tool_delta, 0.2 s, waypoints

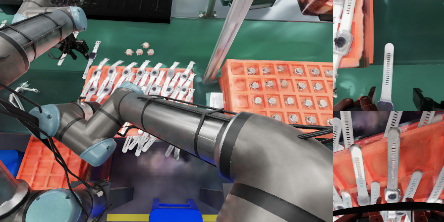R -225 626 278, 17 85 49, -95 1 33, 42. L -434 685 586, 13 99 -8, -99 14 9, 64. Camera 737, 0 92 39, 100 1 0

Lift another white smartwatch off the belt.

R500500500500500500499 L462483510487481507501
